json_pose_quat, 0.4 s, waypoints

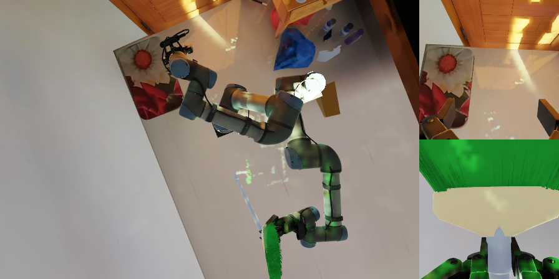R -550 282 904, 15 84 51, 95 -27 15, 24. L 378 337 827, 50 3 -86, 3 -100 -1, 87. Camera -63 222 2140, 0 10 -100, -37 -92 -9
{"right": {"position": [-0.550, 0.282, 0.904], "rotation": [0.495, -0.348, -0.348, -0.716], "gripper": 0.024}, "left": {"position": [0.378, 0.337, 0.827], "rotation": [0.011, -0.965, -0.014, -0.260], "gripper": 0.087}}

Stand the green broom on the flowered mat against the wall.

{"right": {"rotation": [0.494, -0.349, -0.349, -0.716], "gripper": 0.000}, "left": {"position": [0.293, 0.501, 0.808], "rotation": [0.209, -0.933, -0.197, -0.216]}}
